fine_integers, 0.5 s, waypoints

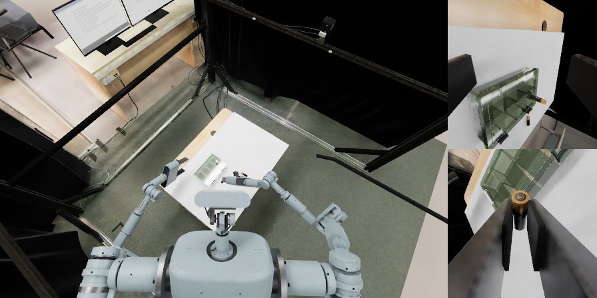R 470 -5 121, 30 65 -69, 14 -75 -65, 13. L 562 260 129, 67 -45 -59, 48 -34 81, 87. Camera 61 -11 1350, 45 1 -89, 2 -100 -1
47015,-504,12052,-23796,-299,-4315,1280,56204,26001,12914,19925,10482,5472,8723

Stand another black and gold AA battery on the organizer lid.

54544,6627,10660,-22541,-9789,-10558,0,56199,25996,12897,19926,10485,5462,8761
